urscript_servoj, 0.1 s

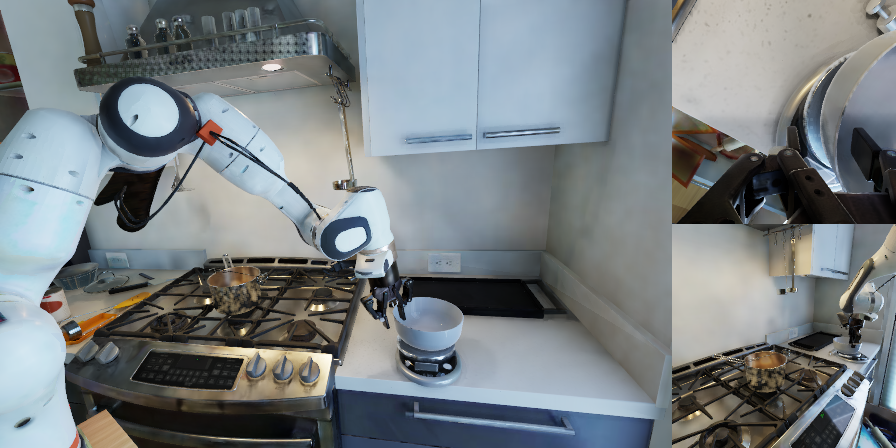R joints 5 29 -23 -111 17 150 90, 641 -202 119, 18 -10 -98, 85 -48 20, 44. Camera -2 -563 566, 75 61 -25, 61 -79 -7
servoj([0.0928, 0.5025, -0.3986, -1.9422, 0.2986, 2.6102, 1.5792])
rq_move(127)

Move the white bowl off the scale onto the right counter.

servoj([0.0701, 0.5587, -0.3798, -1.8995, 0.3152, 2.6291, 1.5605])
rq_move(125)
